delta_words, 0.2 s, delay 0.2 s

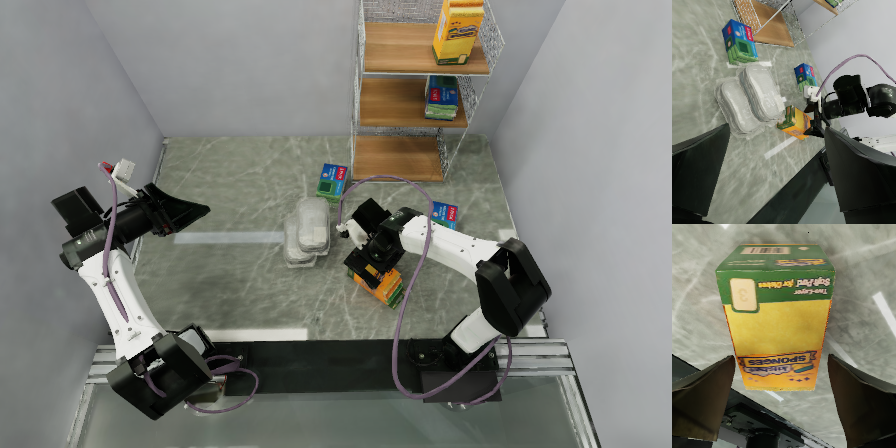R 126 881 380, -16 98 11, 61 1 79, 85. L -287 641 415, 67 17 73, 60 -71 -38, 84. Camera 951, 1 86 51, 100 -1 0

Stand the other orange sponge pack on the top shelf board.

R left 15 down 33 away 13 tipaway 2 cw 1 tipleft 2 open 1 L right 0 tipaway 0 open 1
